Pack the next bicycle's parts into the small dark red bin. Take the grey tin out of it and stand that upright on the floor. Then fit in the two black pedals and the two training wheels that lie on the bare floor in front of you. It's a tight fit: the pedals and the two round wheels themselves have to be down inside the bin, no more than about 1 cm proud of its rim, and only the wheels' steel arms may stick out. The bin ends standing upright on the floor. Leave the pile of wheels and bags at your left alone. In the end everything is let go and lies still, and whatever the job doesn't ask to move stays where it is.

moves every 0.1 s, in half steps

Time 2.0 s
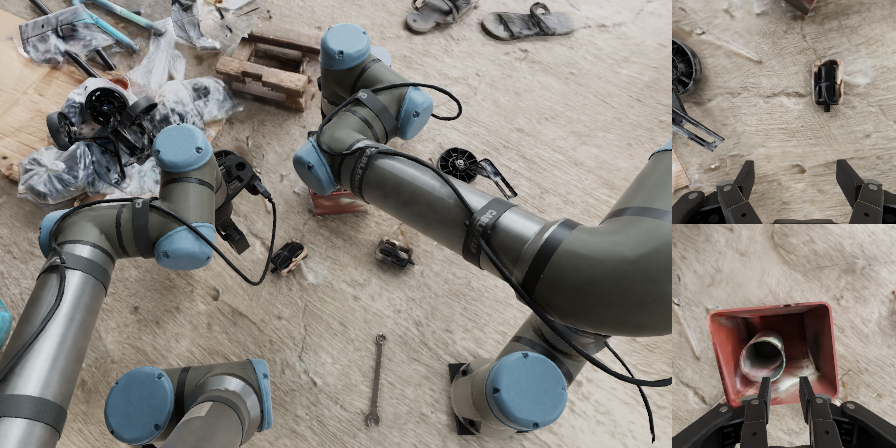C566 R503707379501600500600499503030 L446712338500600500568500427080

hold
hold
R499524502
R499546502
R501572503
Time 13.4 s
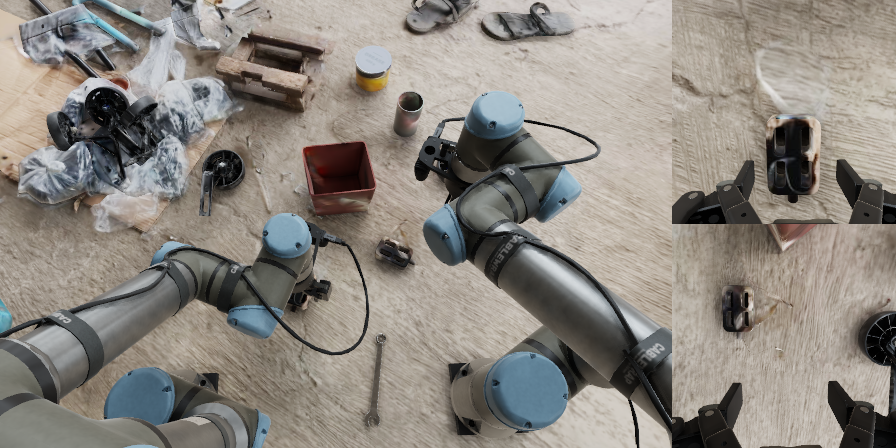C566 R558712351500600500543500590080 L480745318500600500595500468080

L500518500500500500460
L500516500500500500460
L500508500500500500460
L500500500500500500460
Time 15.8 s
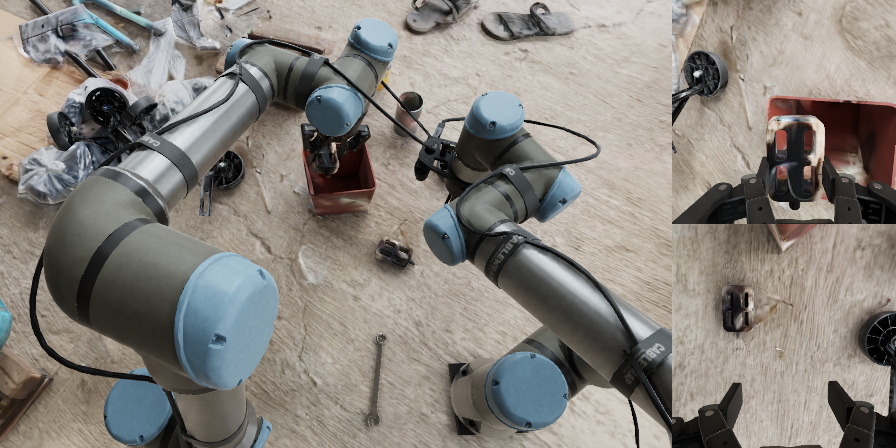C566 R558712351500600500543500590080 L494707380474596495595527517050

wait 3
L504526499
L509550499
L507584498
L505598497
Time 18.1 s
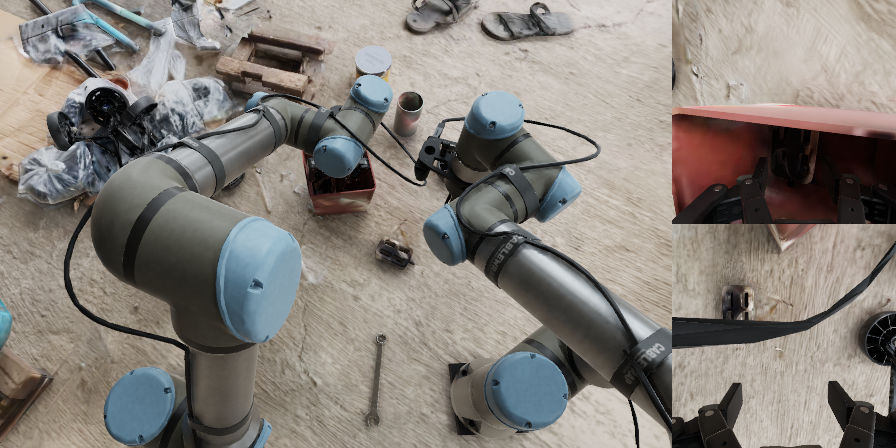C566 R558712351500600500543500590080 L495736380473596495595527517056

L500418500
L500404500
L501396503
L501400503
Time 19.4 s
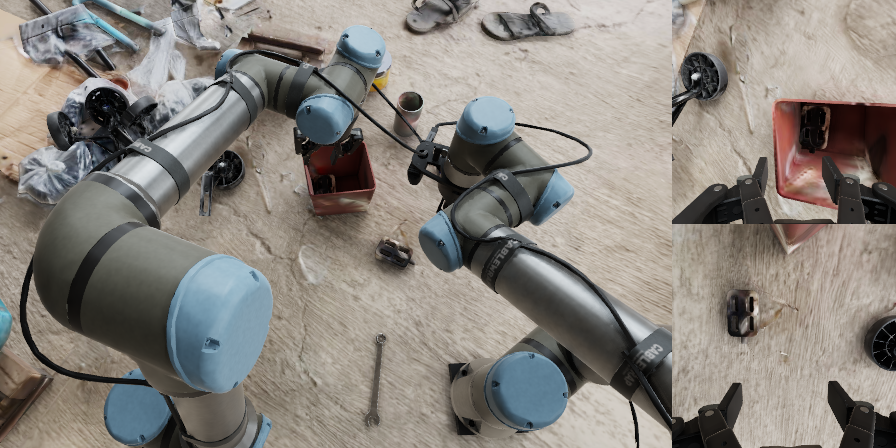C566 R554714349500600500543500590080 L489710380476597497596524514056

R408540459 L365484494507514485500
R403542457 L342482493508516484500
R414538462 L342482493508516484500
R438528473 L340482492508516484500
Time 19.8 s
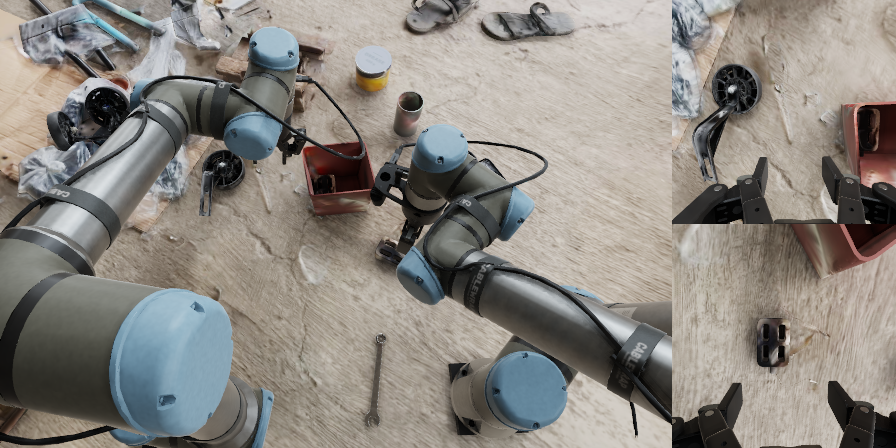C566 R538721342500600500543500590080 L461706379486599503599514506056

R455520478 L342482493508516484500
R479510489 L353484492508514484500
R489504494 L365484494507514485500
L399490493506510489500
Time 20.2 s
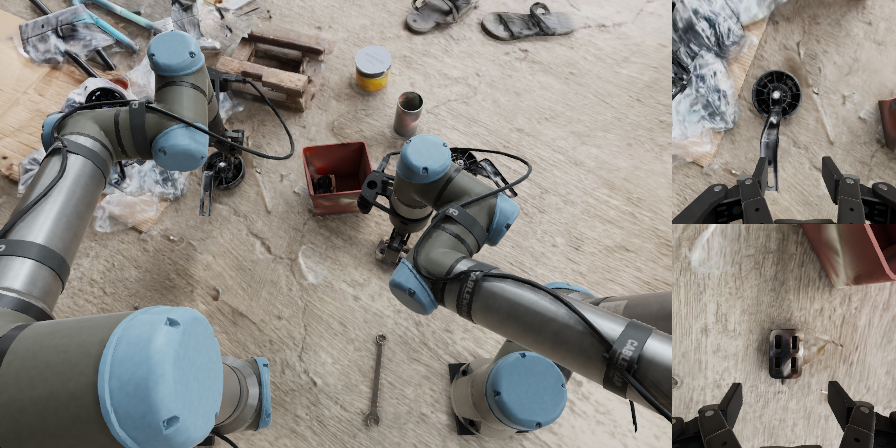C566 R533723340500600500543500590080 L435703378496600508600504497056

L425492496504508493500
L467498497
L485498499
hold
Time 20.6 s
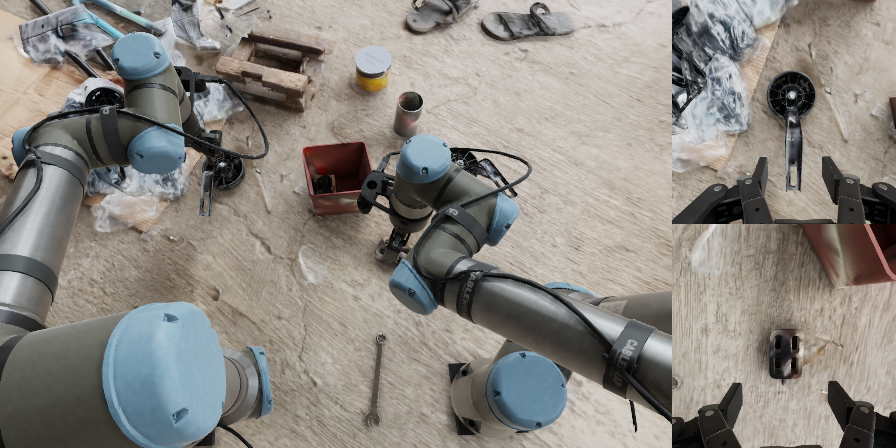C566 R533723340500600500543500590080 L429703378498599510600502495056

hold
R506532502500506500500
R509564503500514500500
R511596504500512500500
R506600502500506500500
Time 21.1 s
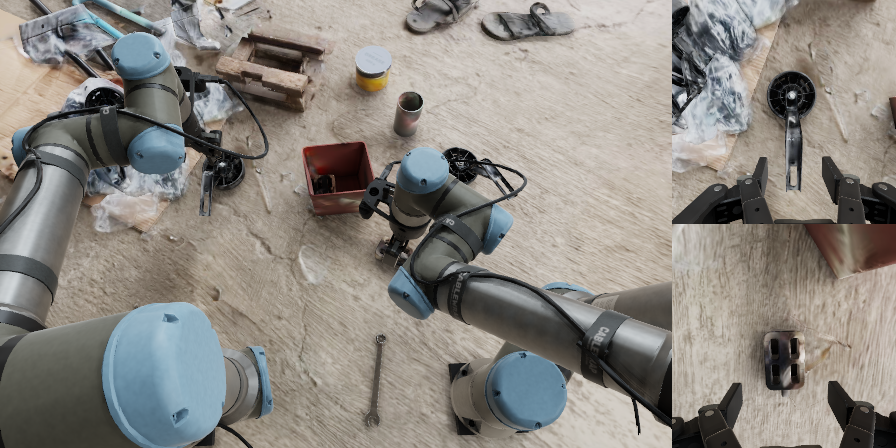C566 R534735341500600500548500587080 L429703378498599510600502495056

R502584501
R502562501
R500528500
R503512499
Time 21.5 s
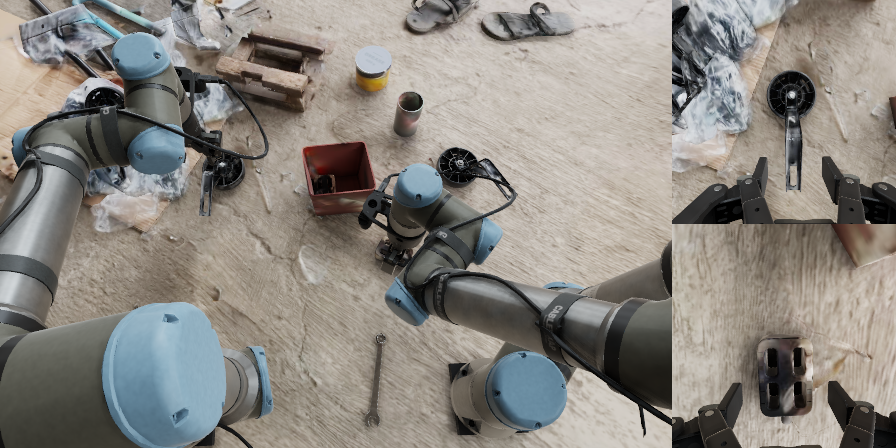C566 R535745341500600500549500587080 L429703377499599510600502495056

hold
hold
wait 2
R500508500500500500460
R500518500500500500460
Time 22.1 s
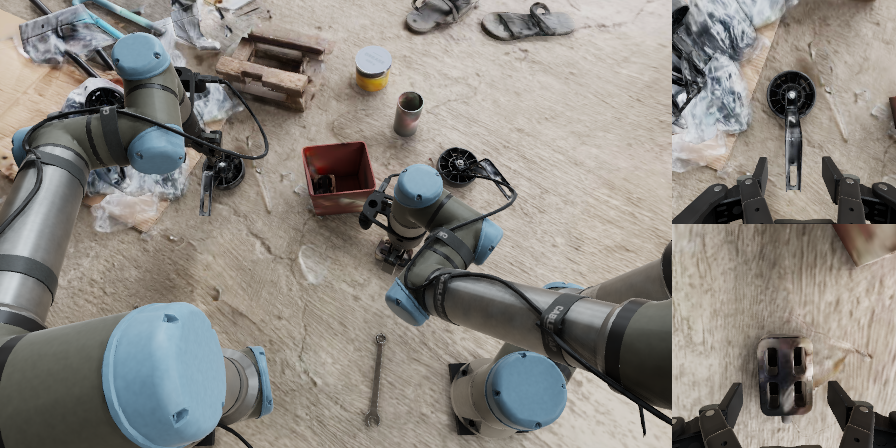C566 R535745341500600500549500587071 L429703377499599510600502495056

R500516500500500500460
R500508500500500500460
R500500500500500500460
R500500500500500500460
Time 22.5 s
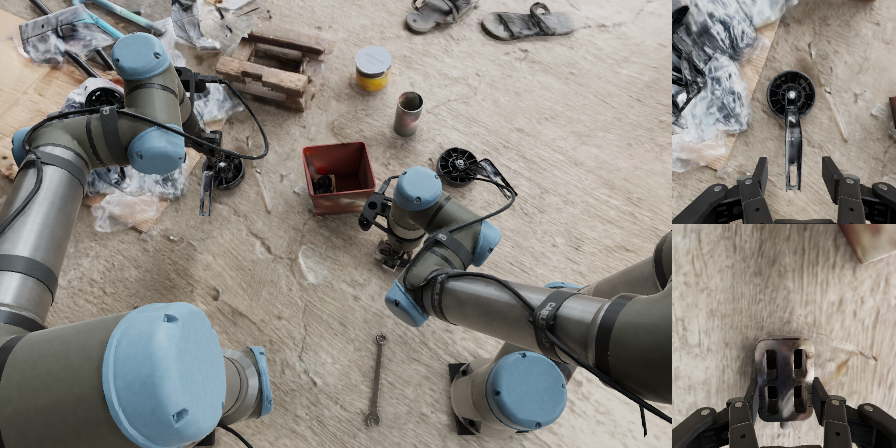C566 R535747341500600500549500587050 L429703377499599510600502495056

R500474500500502500460
R500450500
R499404504501514496490
R499382504503524492490
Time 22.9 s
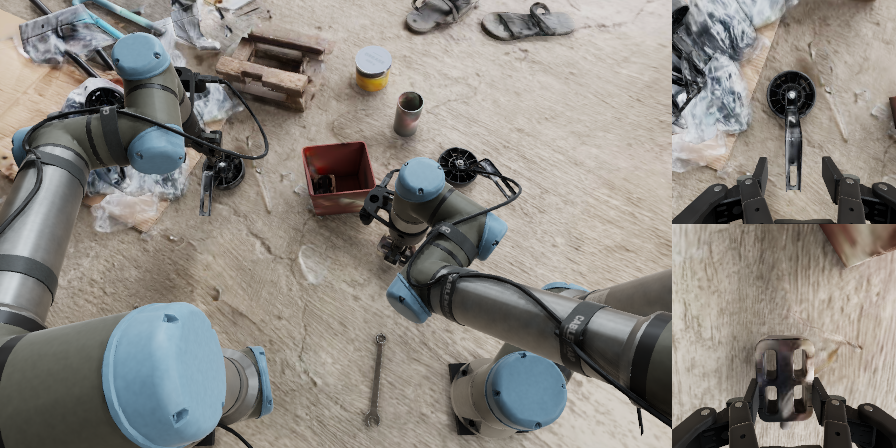C566 R535736341501600500553499585050 L429703377499599510600502495056

R495358509504538489490
R492358512504542489490
R470370545506550487490
R453388571509554486490
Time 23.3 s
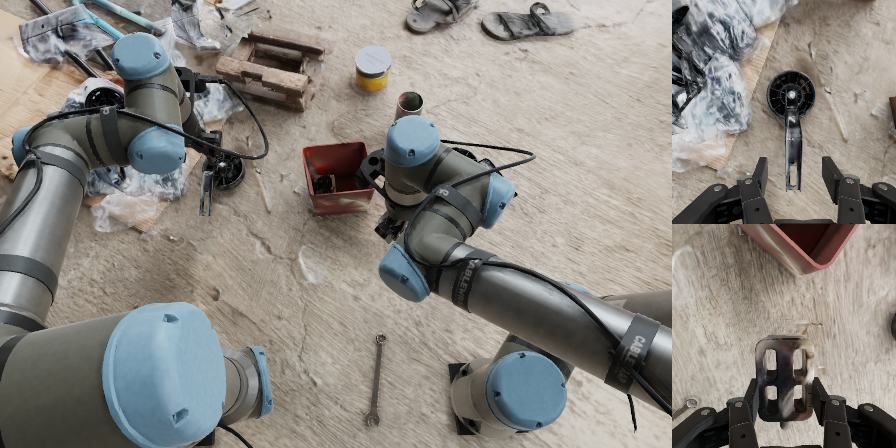C566 R534714343508600501571494571050 L429703377499599510600502495056

R432422602510552484490
R429446611510548484490
R423470622511546487490
R423478622513546487490
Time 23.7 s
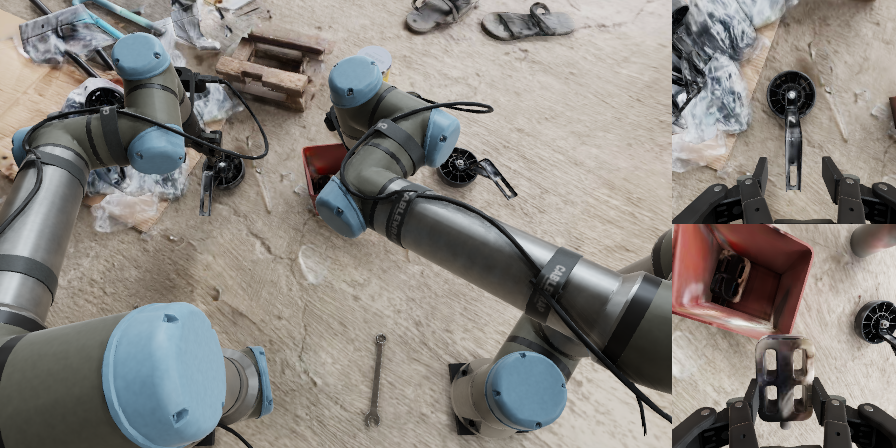C566 R519702365519598503589481541050 L429703377499599510600502495056

R429502609512542489490
R438520597510538489490
R459532566507528492490
R471530549506520494490
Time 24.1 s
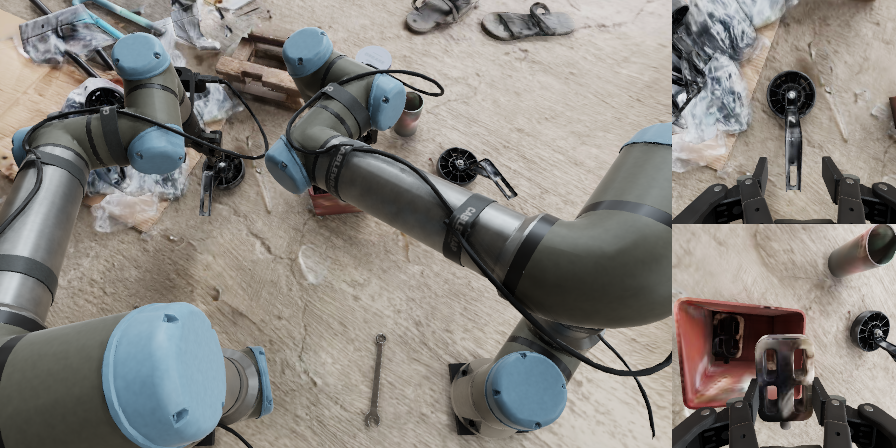C566 R509705380526596504594474520050 L429703377499599510600502495056

R489518521503510497490
R494508513
hold
hold
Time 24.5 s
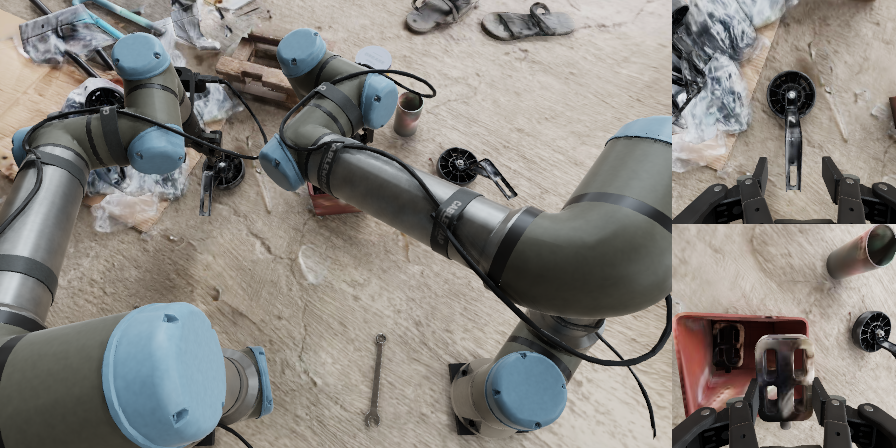C566 R508707382527596505595473516050 L429703377499599510600502495056

hold
R496526501
R493550502
R494586500
R496598499
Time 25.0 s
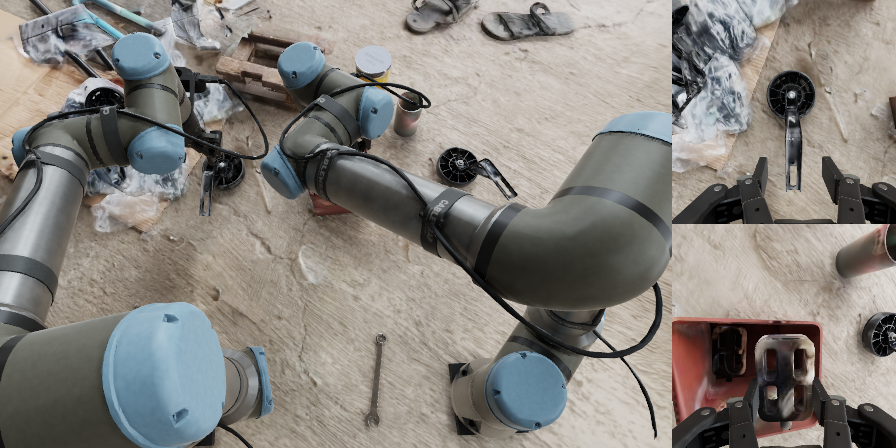C566 R507717383527596505595473516050 L429703377499599510600502495056

R499604497
R501596498
R501576498
R501558498
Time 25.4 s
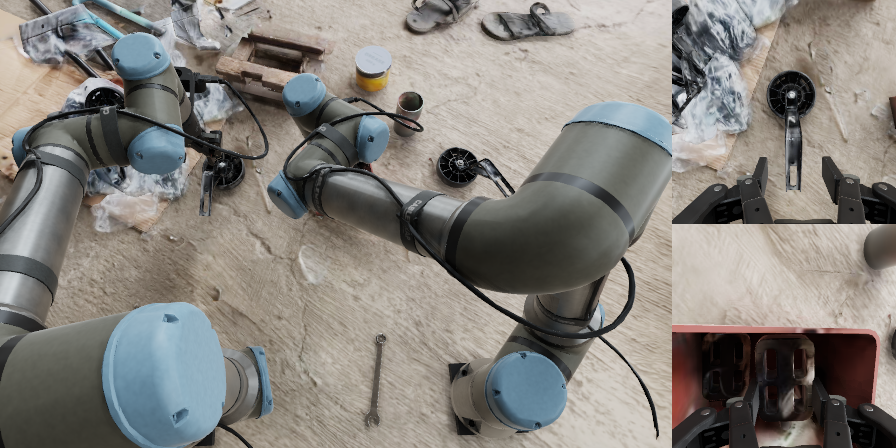C566 R507731383527596505595473516050 L429703377499599510600502495056

R501542498
R501540498
R501526498
R501512498
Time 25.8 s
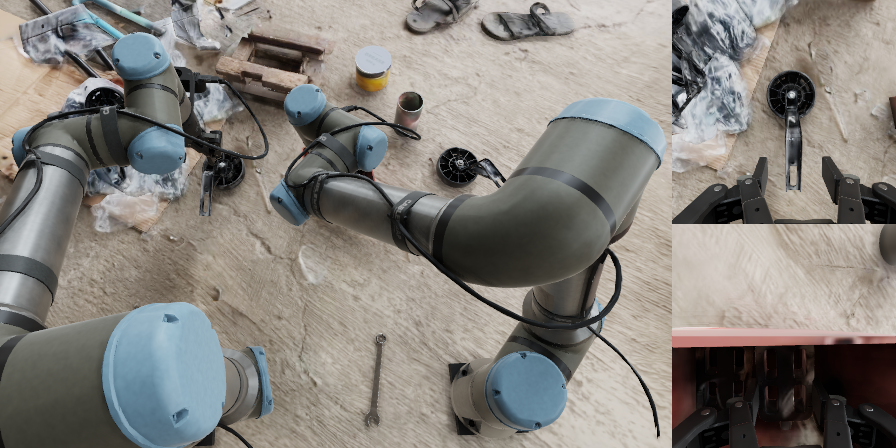C566 R507738383527596505595473516050 L429703377499599510600502495056

hold
hold
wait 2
R501500498500500500514
R501500498499500502507
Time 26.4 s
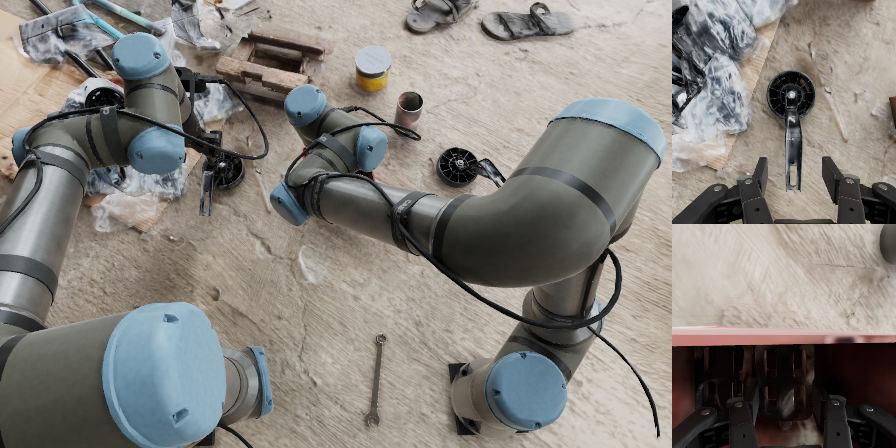C566 R507738383527596504595473516052 L429703377499599510600502495056

R499500497499500502507
R498498499
R499474502
R501450503
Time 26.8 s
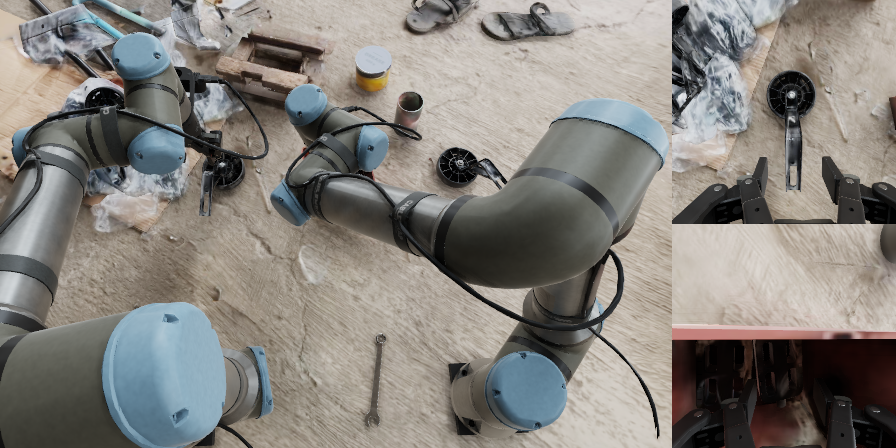C566 R507738382526596504595473516057 L429703377499599510600502495056

R499418502
R499404502
R499396502
R499400502
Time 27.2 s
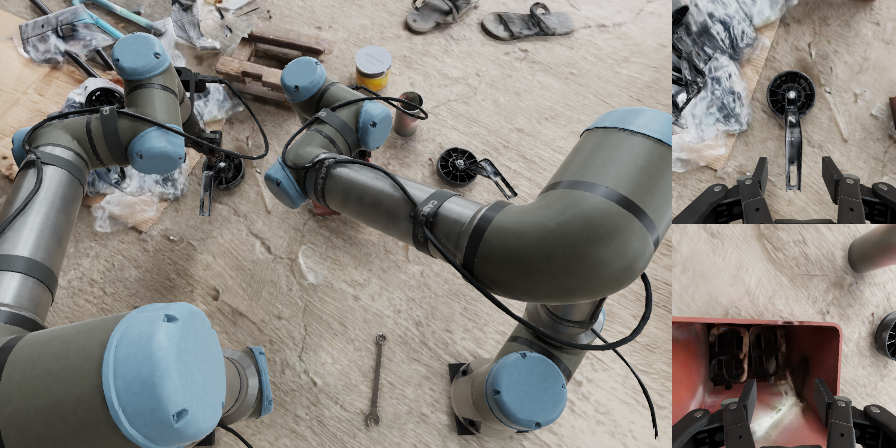C566 R507720382526596504595473516057 L429703377499599510600502495056

R499422502
R499440502
R499472502
R500486500
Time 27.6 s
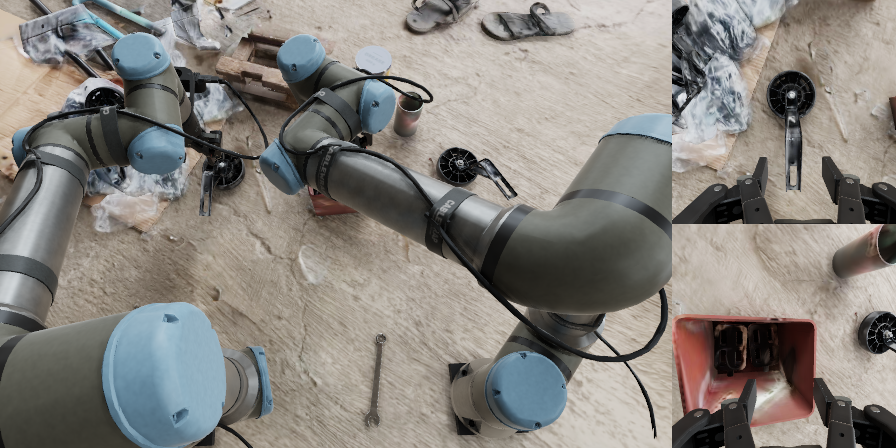C566 R507710382526596504595473516057 L429703377499599510600502495056

hold
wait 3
R530500499504496506500 L501530503
R558498496509490511500 L502558507
R610496493516484520500 L501580509
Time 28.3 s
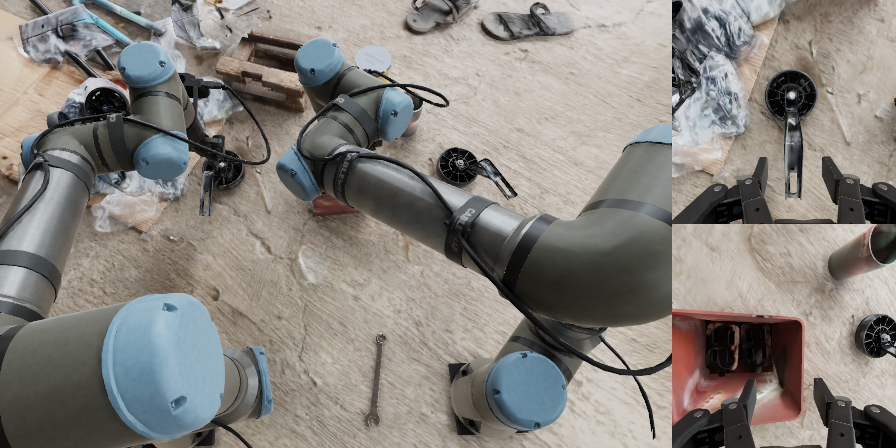C566 R511710382523597507595476518057 L429707378499599510600502495056

R635492489520480523500 L501580509
R658492488523476527500 L500570506
R656492487525476527500 L501560504
R656494487525476527500 L499548504
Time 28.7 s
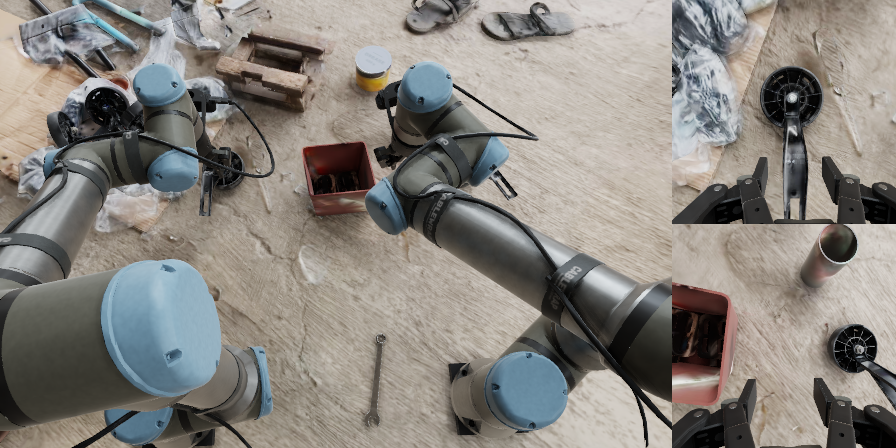C566 R541709380503597524595489530057 L429720379499599510600502495056

R656492487527476526500 L499544504
R656492487528476524500 L499528502
R659492486530476523500 L500514500
R646494486527480520500
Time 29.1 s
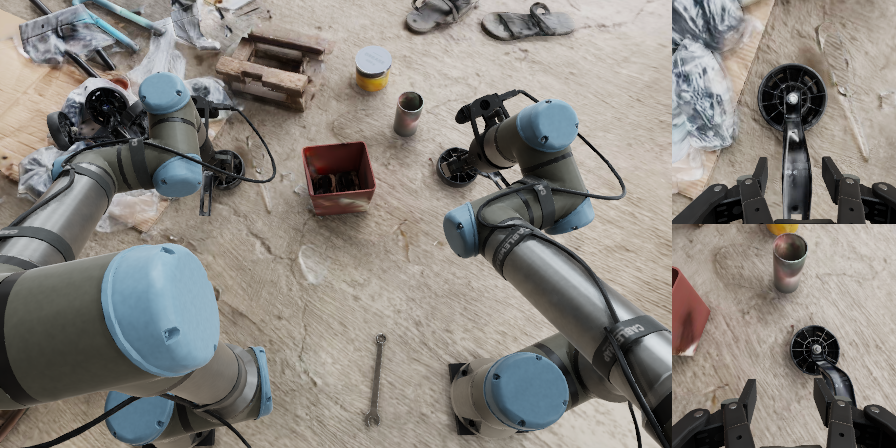C566 R569707378484590540590497543057 L429725380499599510600502495056

R635494489525480519500
R600496492518486515500
R576498494513490511500
R533500496507496504500
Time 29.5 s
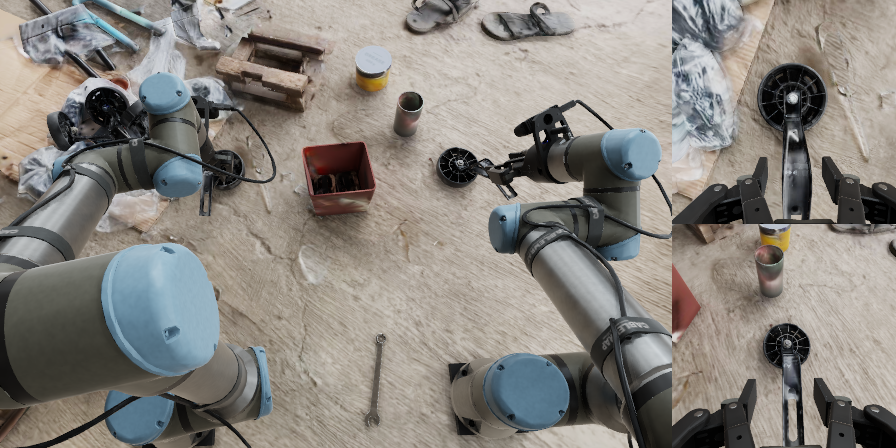C566 R586706376473583548587499550057 L429725380499599510600502495056

R515502499
hold
hold
hold
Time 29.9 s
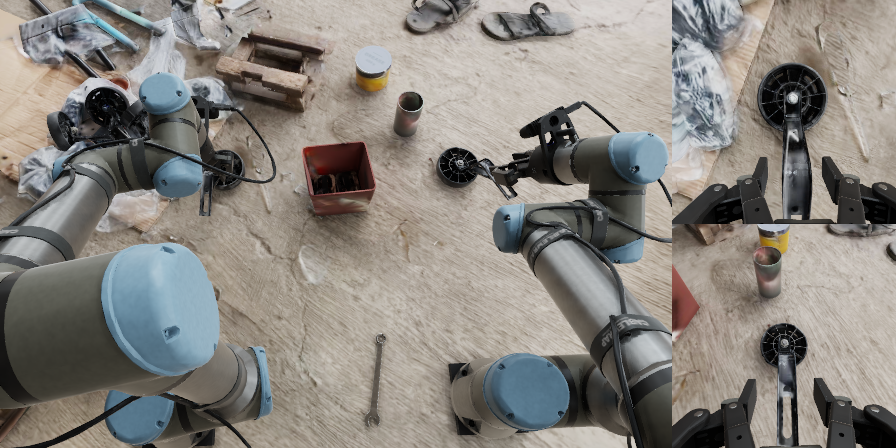C566 R587706376472583549586499550057 L429725380499599510600502495056

L500500500500502500460
L500500500500502500460
L500498500500502500460
L500498500500500500460
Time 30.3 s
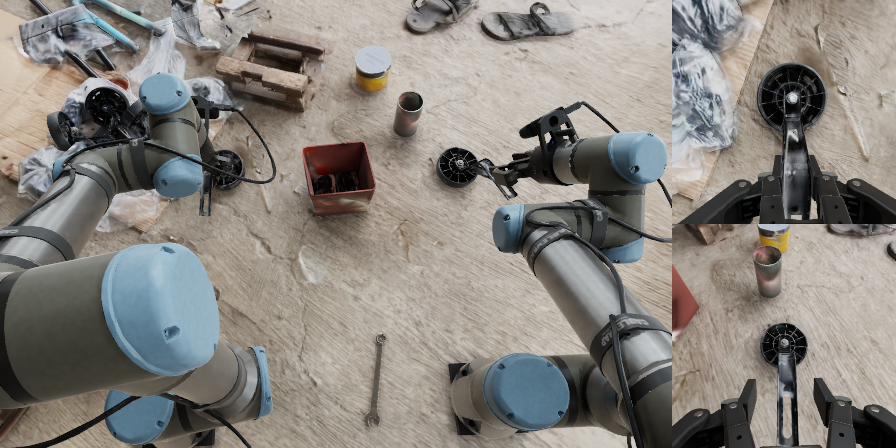C566 R587706376472583549586499551057 L429725380499599510600502494026

L500498500500500500474
L500498500500500500474
L504470499500498500474
L509442499
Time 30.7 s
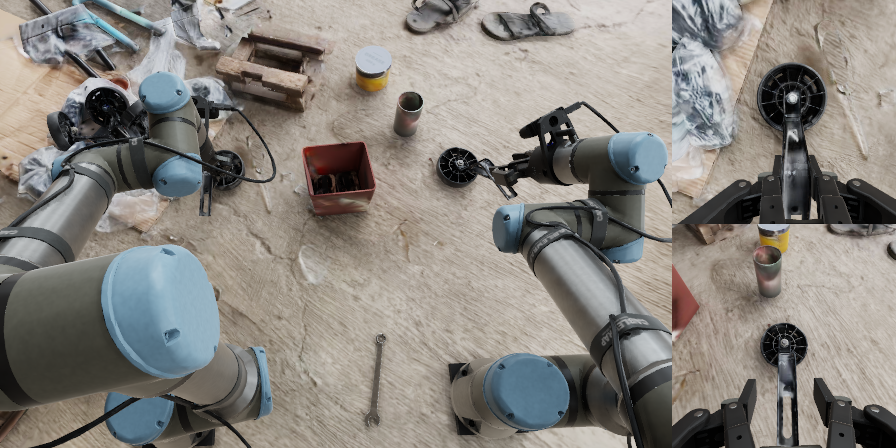C566 R587706376472583549586499551057 L429723379499600509600502495026

L548410495501484498490
L585402491499472497490
L621398486497460497490
L627402486497458497490
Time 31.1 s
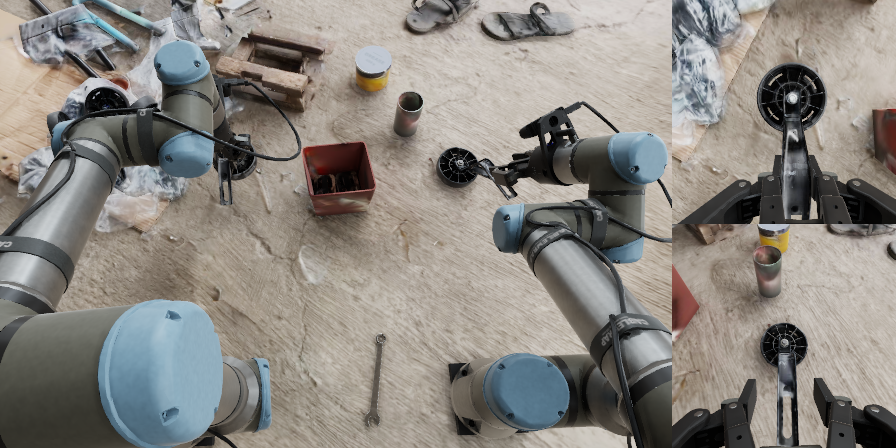C566 R587706376472583549586499551057 L445706377499600508599500512026

L632406485497458495490
L632406485499458496490
L633406488497458497490
L633406488497456497490
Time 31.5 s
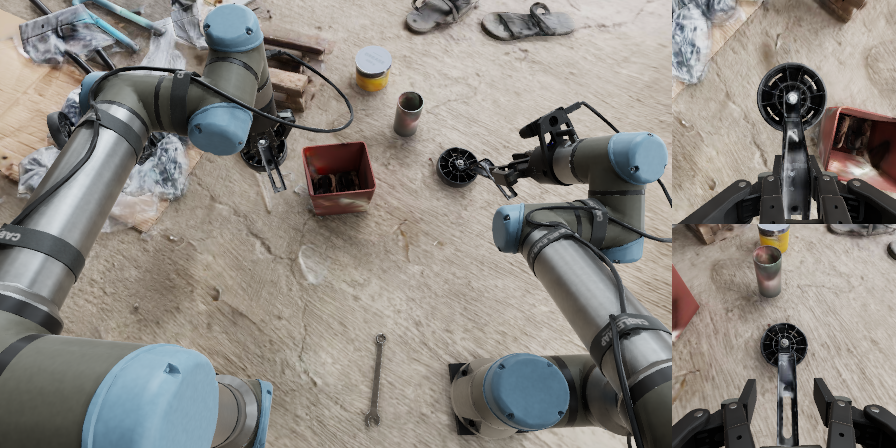C566 R587706376472583549586499551057 L465691375499600506594499535026

L634410490497454497490
L636414491497454497490
L645440494494450498490
L651464496494448498490
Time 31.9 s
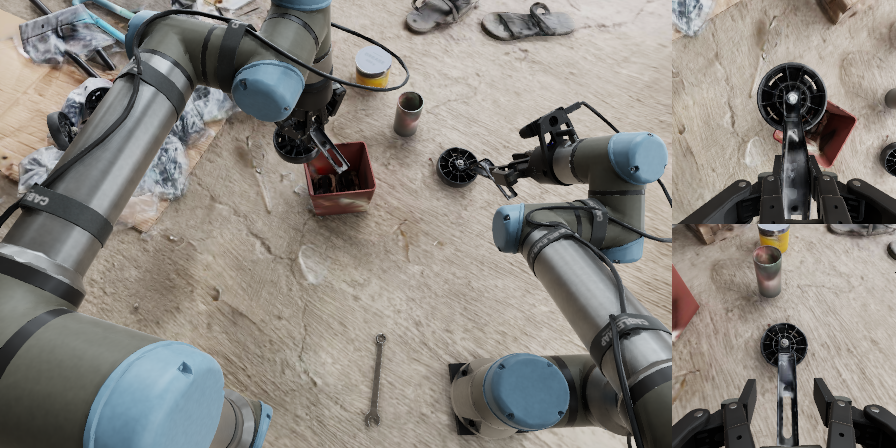C566 R587706376472583549586499551057 L493676373499600503577499564026

L636520497494450498490
L614556500496456499490
L576570500498468499490
L555554500498478499490
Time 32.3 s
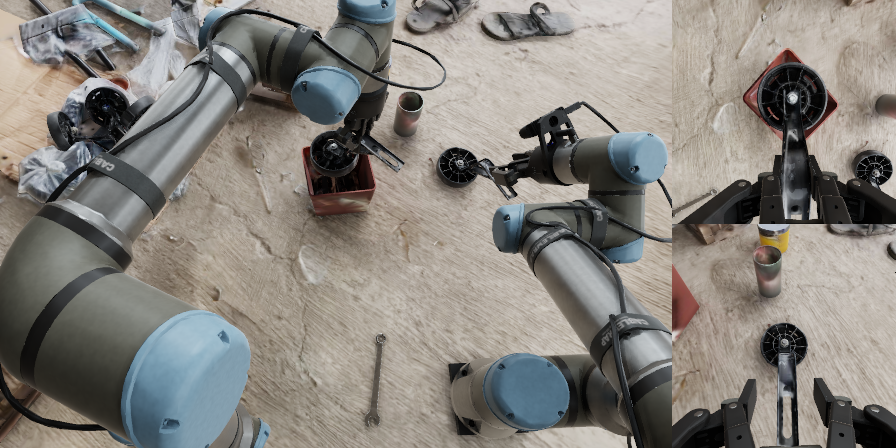C566 R587706376472583549586499551057 L512683373500600500559500581026

L523526499498490499490
L510512501
hold
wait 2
L503522499503502499490
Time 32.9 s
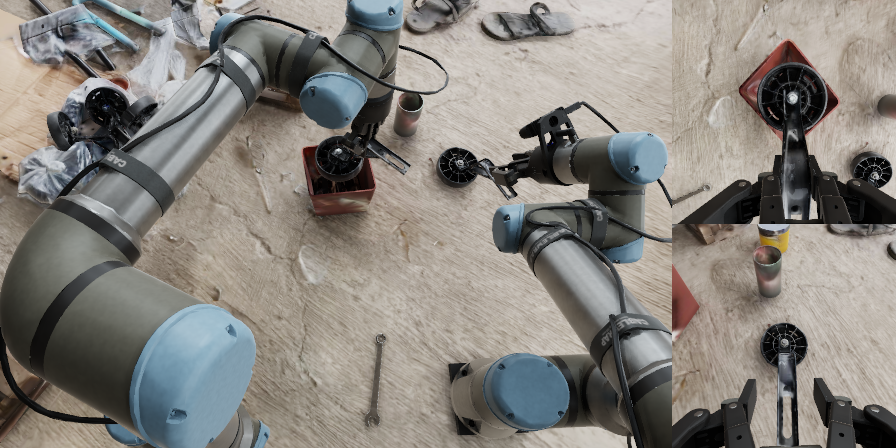C566 R587706376472583549586499551057 L515686373500600500555500583026

L506546496
L504580493
L504590495
L499598497
